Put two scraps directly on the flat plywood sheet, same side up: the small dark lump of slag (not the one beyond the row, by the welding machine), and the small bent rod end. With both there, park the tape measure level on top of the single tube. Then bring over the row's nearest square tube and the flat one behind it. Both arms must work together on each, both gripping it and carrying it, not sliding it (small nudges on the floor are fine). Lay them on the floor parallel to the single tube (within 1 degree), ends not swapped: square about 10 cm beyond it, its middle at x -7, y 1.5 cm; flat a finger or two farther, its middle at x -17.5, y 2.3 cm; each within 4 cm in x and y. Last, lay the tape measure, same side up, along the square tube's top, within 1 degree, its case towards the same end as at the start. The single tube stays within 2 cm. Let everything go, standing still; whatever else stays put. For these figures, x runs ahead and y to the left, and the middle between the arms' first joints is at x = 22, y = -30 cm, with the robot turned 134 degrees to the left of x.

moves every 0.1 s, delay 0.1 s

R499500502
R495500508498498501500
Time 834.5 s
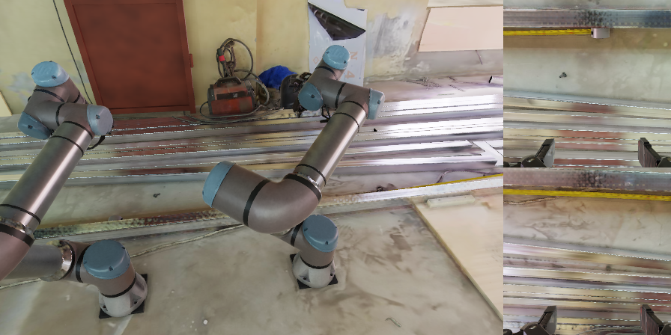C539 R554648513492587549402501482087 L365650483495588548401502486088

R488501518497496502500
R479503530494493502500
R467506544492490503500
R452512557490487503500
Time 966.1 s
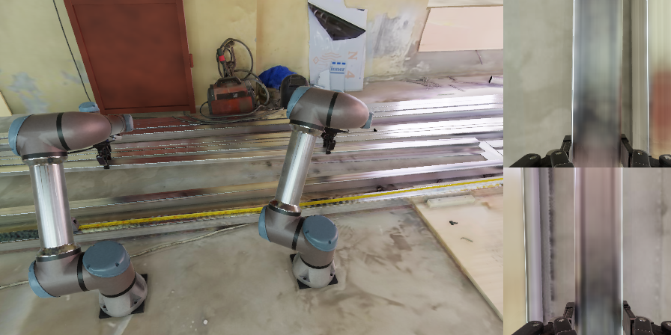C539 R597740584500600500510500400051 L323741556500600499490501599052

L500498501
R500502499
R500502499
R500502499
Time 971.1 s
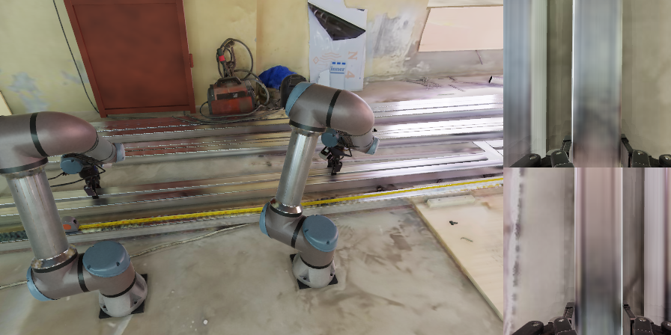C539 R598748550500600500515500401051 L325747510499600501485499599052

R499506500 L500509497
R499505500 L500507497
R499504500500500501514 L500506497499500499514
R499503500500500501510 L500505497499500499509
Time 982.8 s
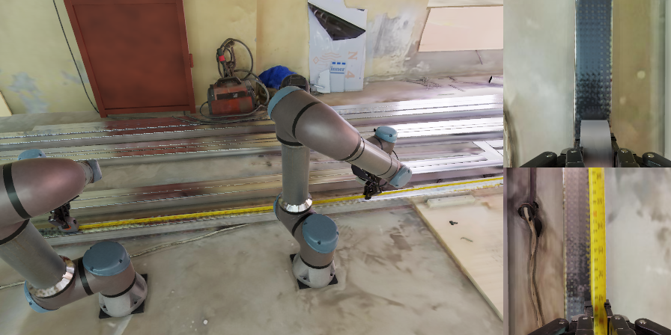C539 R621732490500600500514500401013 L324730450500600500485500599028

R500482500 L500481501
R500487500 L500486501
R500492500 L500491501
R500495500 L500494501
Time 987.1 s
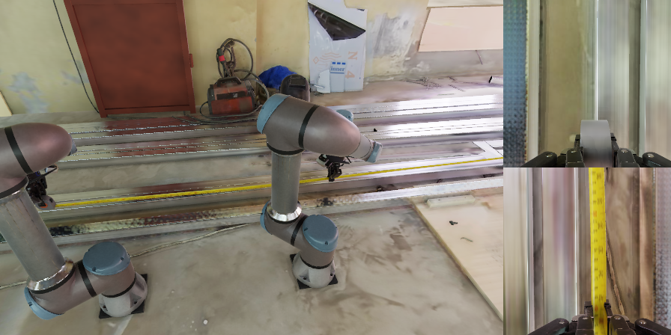C539 R586730516500600499514499401013 L289727477500600500485500599028

R482502514 L482501513
R483504514 L482503513
R482505514 L482504514
R483506513 L482505513
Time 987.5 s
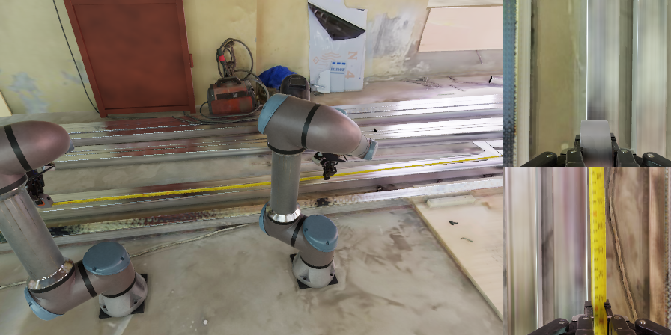C539 R581730519500600499514499401013 L285727480500600500485500599028

R486510511 L486509511
R489514509 L489513508
R493514506 L493513506
R496513503 L495512504
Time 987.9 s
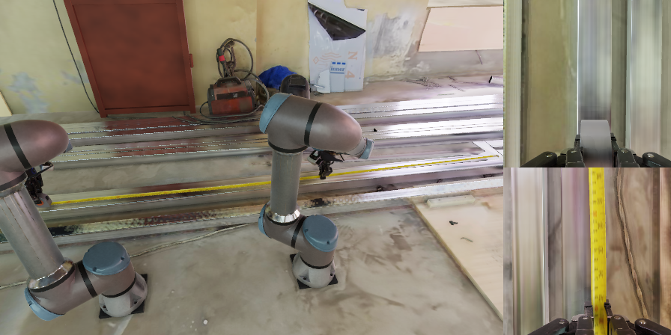C539 R578733521500600500514500401013 L282730482500600500485500599028

R497509501 L497508502
R498506501 L498505501
R499503500500500500522 L498502500500500500522
R499502500500500500522 L499501500500500500522
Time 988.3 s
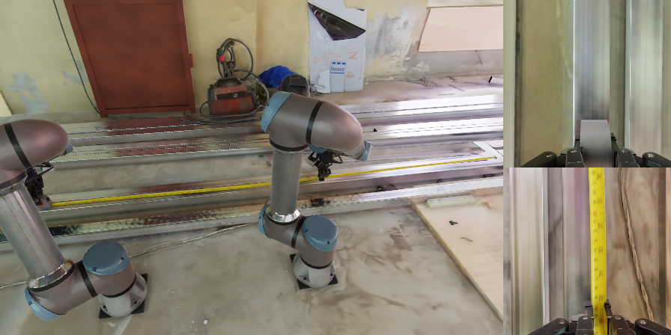C539 R578735522500600500514500401013 L282732483500600500485500599028

R500501500500500500522 L499500500500500500522
R500500500500500500522 L499500500500500500522
R500500500500500500514 L499500500500500500518
hold
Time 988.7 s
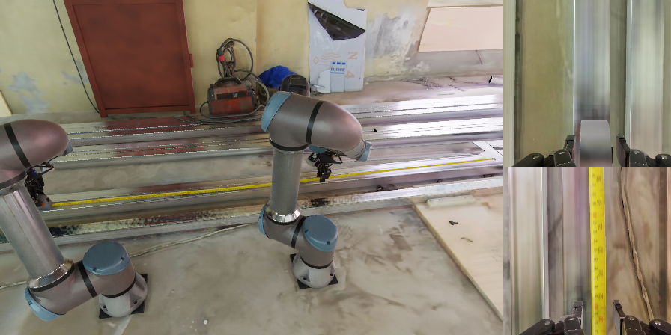C539 R578735522500600500514500401035 L281732482500600500485500599050

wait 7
R500493500 L501492500
R500485500 L501485500
R500469501 L501469500
R500454501 L500454501
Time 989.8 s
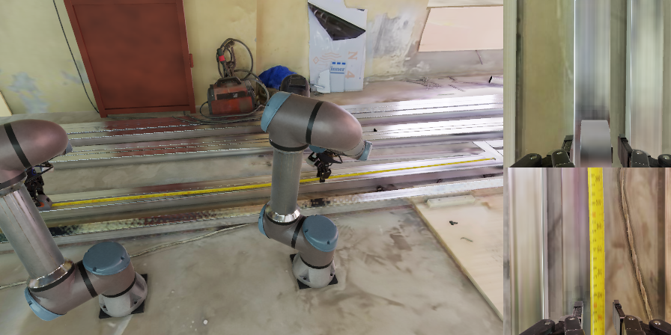C539 R578733521500600499514499401034 L281730482500600499485501599050

R500442501 L500442501
R500435501 L500434500
R500439501 L500439500
R500445500 L500445500
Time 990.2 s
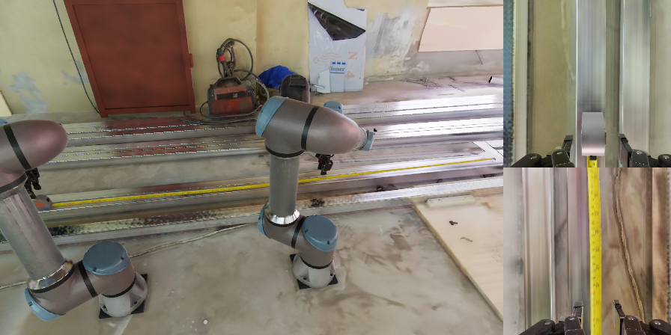C539 R578720522500600499514499401034 L281717483500600499485501599050

R500461500 L500461500
R500475500 L500475500
R501486500 L500485500
R501492501 L501492500
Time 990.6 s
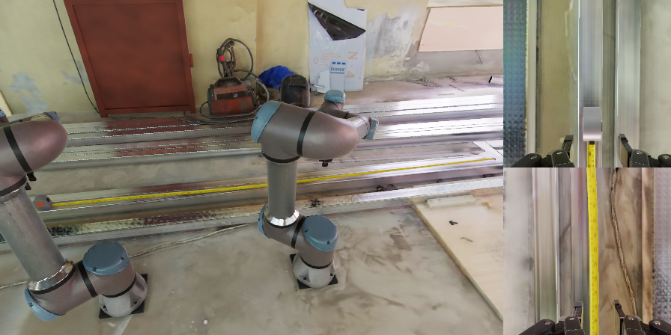C539 R578711522500600499514499401034 L281708483500600499485501599050

R501496501 L501495500
R501497501 L500497500
R501498500
hold
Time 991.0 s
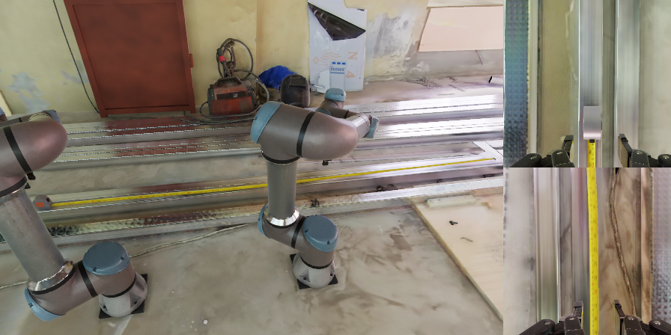C539 R578710522500600499514499401034 L281707482500600500485500599050

hold
hold
hold
hold
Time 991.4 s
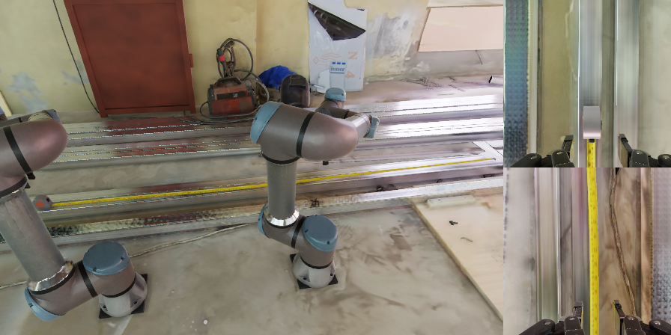C539 R578710522500600500514500401034 L281707482500600500485500599050

hold
hold
hold
hold
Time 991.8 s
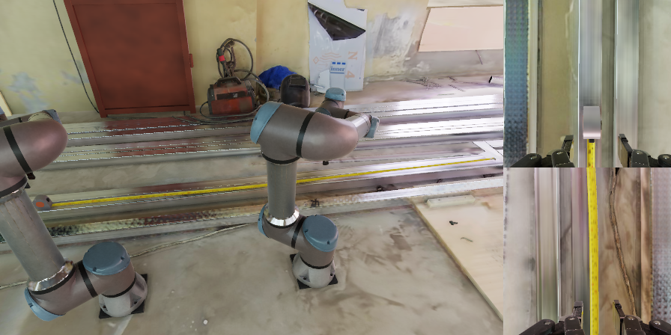C539 R578710522500600500514500401034 L281707483500600500485500599050

hold
hold
hold
hold
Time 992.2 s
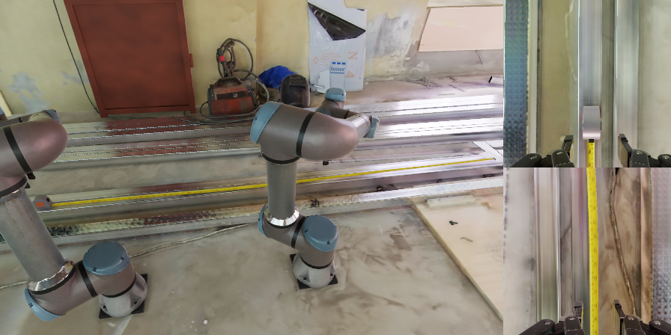C539 R578710522500600500514500401034 L281707483500600500485500599050

done
